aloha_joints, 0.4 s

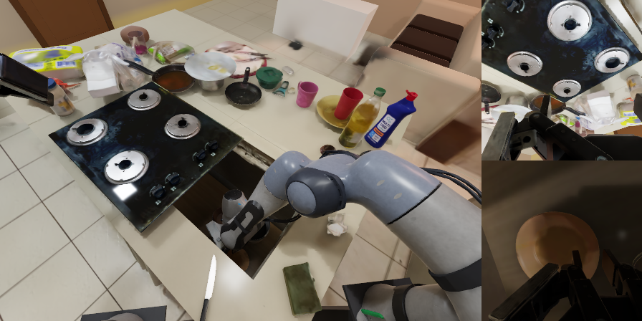R joints 29 92 15 -84 -11 158 107, 281 47 46, -35 2 -93, 85 42 -31, 29. L joints 5 -63 6 -158 3 126 7, 353 390 848, 51 3 -86, -2 100 2, 88. Camera 57 82 1077, 57 -10 -81, -10 -99 5
[0.080, -1.106, 0.105, -2.761, 0.049, 2.204, 0.124, 1.00, 0.504, 1.599, 0.266, -1.465, -0.197, 2.749, 1.869, 0.33]

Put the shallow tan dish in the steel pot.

[0.080, -1.106, 0.105, -2.761, 0.049, 2.204, 0.124, 1.00, 0.528, 1.673, 0.258, -1.381, -0.179, 2.750, 1.854, 0.33]
